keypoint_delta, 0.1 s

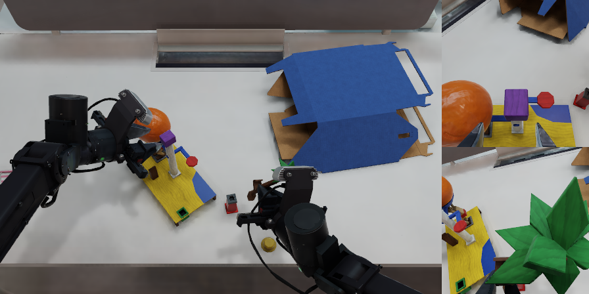R 76 695 342, -36 41 84, 91 35 22, 11. L -140 664 439, 64 57 51, 62 1 -79, 41. Camera 867, -1 85 53, 100 1 0

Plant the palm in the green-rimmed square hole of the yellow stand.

R487496501492490497472478498 L492495493504500491501501500
